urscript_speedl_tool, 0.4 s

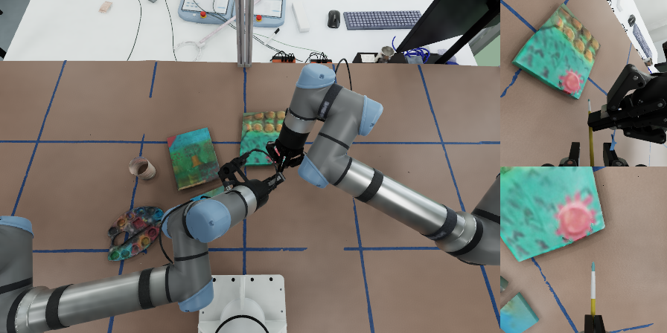R 111 689 243, -15 91 -40, 94 0 -34, 5. L 92 668 196, 55 69 47, 64 -71 29, 32. Camera 829, 2 94 34, 100 -2 0

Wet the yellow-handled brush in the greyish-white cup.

speedl(in_tool([0.000, 0.000, 0.000, 0.00, 0.00, 0.00]), a=5) # right
rq_move(255) # right
speedl(in_tool([-0.002, -0.001, 0.010, 0.00, 0.00, 0.00]), a=5) # left
rq_move(161) # left
